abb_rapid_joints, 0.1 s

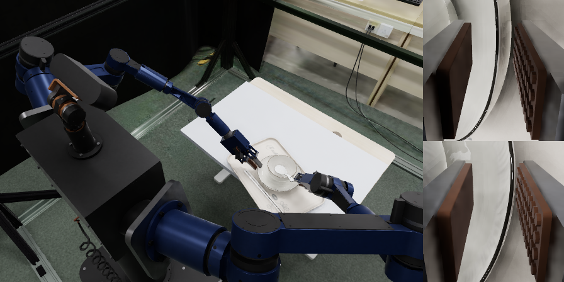R joints -27 35 -90 -73 -18 -158, 555 -278 52, 35 51 -79, 21 -86 -46, 19. L joints 21 85 -50 61 -17 -53, 502 -106 49, 24 -69 -68, -33 60 -73, 19. Camera -160 -485 1104, 46 44 -77, 70 -72 0
T_ROB_R: MoveAbsJ [-27.2,35.0,-89.5,-73.0,-18.1,-158.2], vmax, fine, tool0;
T_ROB_R: g_MoveTo 19.4;
T_ROB_L: MoveAbsJ [21.3,84.6,-50.2,60.7,-16.8,-53.0], vmax, fine, tool0;
T_ROB_L: g_MoveTo 19.0;

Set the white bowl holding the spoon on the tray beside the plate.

T_ROB_R: MoveAbsJ [-25.4,30.4,-94.0,-74.8,-19.8,-158.5], vmax, fine, tool0;
T_ROB_R: g_MoveTo 20.8;
T_ROB_L: MoveAbsJ [19.9,76.5,-60.1,66.2,-16.9,-59.6], vmax, fine, tool0;
T_ROB_L: g_MoveTo 20.7;
